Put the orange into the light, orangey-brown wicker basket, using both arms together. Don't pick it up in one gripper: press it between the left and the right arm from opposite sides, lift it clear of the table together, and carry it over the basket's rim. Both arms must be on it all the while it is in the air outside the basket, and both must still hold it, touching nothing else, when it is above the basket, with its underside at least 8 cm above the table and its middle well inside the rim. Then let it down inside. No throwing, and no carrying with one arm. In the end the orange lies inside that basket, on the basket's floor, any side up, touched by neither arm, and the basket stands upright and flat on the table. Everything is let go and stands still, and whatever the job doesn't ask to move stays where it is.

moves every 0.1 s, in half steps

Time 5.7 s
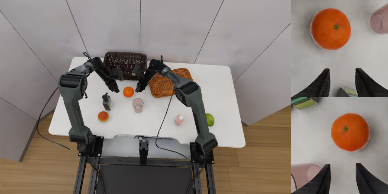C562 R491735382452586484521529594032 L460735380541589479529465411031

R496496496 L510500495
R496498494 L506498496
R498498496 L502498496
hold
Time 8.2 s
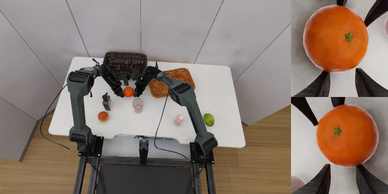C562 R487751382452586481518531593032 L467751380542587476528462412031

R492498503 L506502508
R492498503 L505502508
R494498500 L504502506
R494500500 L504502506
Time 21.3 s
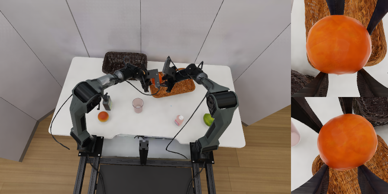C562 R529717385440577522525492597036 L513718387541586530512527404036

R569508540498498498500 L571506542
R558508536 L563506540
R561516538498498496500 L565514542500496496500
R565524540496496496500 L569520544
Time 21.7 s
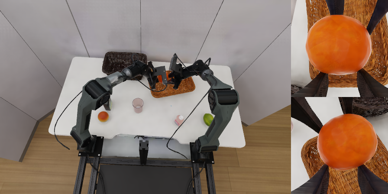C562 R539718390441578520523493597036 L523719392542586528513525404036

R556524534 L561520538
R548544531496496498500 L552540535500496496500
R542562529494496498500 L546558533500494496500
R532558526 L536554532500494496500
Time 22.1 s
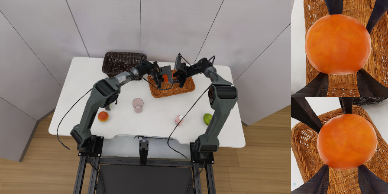C562 R547724394442580515520496598036 L531725395541587527515523404036

R523570521496500498500 L528564526500496496500
R515572517496500498500 L520564525502496496500
R511570517 L516558527504496496500
R509564517 L514550525504496494500
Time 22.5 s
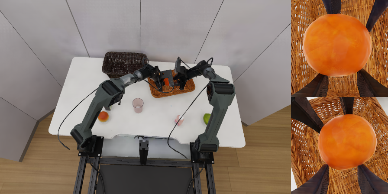C562 R549734395442581511517499599036 L532736395539589524515520403036

R507554516500504500500 L512540525504496494500
R507548516 L512532525506496494500
R505544514 L510528523506496494500
R505534512 L510518523505496492500
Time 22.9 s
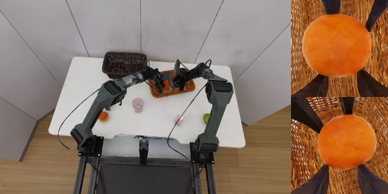C562 R550740396442581510516499599036 L533742396538589524516519403036

R505530510 L507514522505496492500
R505530510498506500500 L507514520506496494500
R503534508498506500500 L505518520506498494500
R502536506498506500500 L505518520506498496500
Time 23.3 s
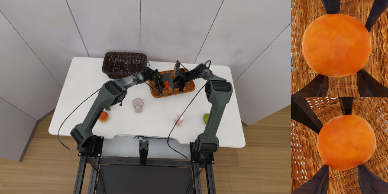C562 R550742396443581510516499599036 L533745396539589524517518403036

R505532508 L505516522506498494500
R503526508 L505510522506498494500
R502522506 L505504520506498494500
R502518506498506500500 L505500520508498495500
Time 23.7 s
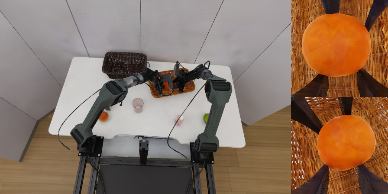C562 R550744396443581510516499599036 L533747396539589523517518403036

R502516506498506500500 L505500520508498495500
R502516506498506500500 L505500520508498495500
R502516506498506500500 L505498520508498495500
R502514506 L505496518506498496500
R502508504 L503494516506498496500
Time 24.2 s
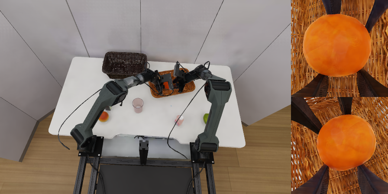C562 R550745397443582511518499598036 L533748397540588525518519403036

R500506502 L501494512
L501494510
L498496506
R498500496 L498496504
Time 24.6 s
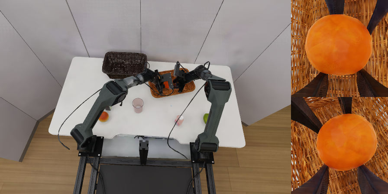C562 R550746397443582512519499598036 L534747398541588526518520404036

R498500496 L498498504
R498500496
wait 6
R506500498500500500505 L494498500500500500505
R512498497500500502505 L488500501500500500505
R514498497500500500507 L484500499500500500507
R518500499500500500505 L482502497
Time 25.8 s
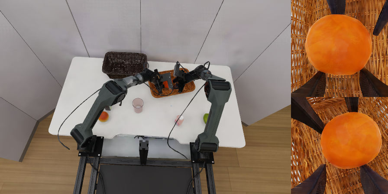C562 R550746397442581511518500598044 L533747399541587528518522404043

R522488503 L482494493
R524476506 L479488489
R532450506504504498510 L469466484496500502510
R539426508506506496509 L461450482494498502510
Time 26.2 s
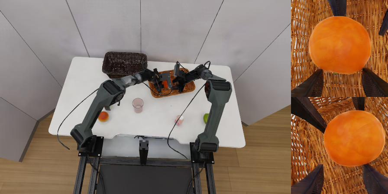C562 R549742395441580508516502599052 L532742398543586528518523404051

R550400497508506494540 L449424479494498504540
R561388484508508494539 L438412474492498506539
R565388476508510494532 L430408472491498509532
R564394468506510494513 L428408471491498509514
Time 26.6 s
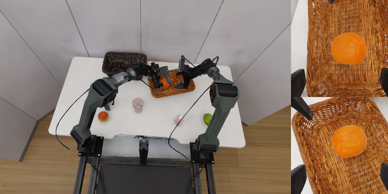C562 R554725392441580511517499599097 L527723396545584530518524405096

R551434479504508494505 L442448476491498511505
R539468489502508494500 L459490481489498511500
R532492500502508494500 L469520486489498511500
R530500506502508494500 L473530488489500511500
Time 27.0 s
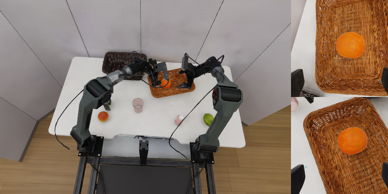C562 R555718389441580511517499599099 L524715395545584530518524405098

R530498506504508494500 L475530488491500511500
R531498508504508494500 L475528490491500511500
R525498508504506496500 L479524491491500509500
R516498507502506496500 L486514495494500506500
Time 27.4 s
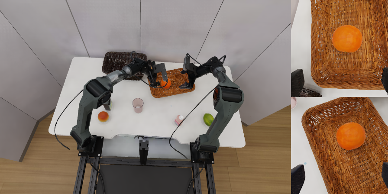C562 R558718389443581512519499598099 L521718393542587527518521404098

R508500507 L494510498
R504498506 L498506498
R500498504 L500504500
L500504500
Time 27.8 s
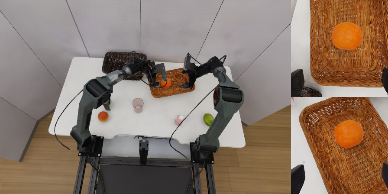C562 R559718389444582513520498598099 L521718393541587526517521404098

hold
hold
hold
hold
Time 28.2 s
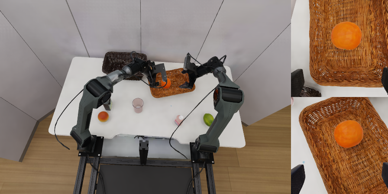C562 R559718390444582513521498598099 L521719393541587526517521404098

hold
hold
hold
hold
